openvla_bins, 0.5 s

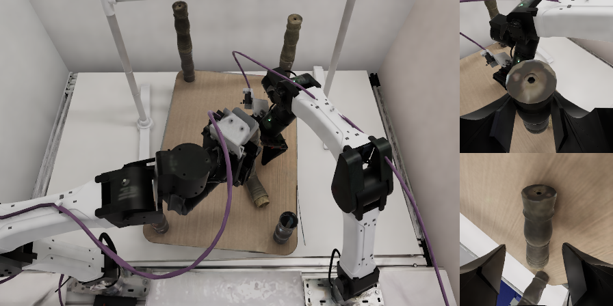R 63 16 909, -53 54 66, 77 -1 63, 67. L 35 -18 638, 64 -57 51, 76 58 -30, 37. Camera 961, 1 -50 -87

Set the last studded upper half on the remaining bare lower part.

117 137 151 111 127 112 188 128 128 128 128 128 128 0
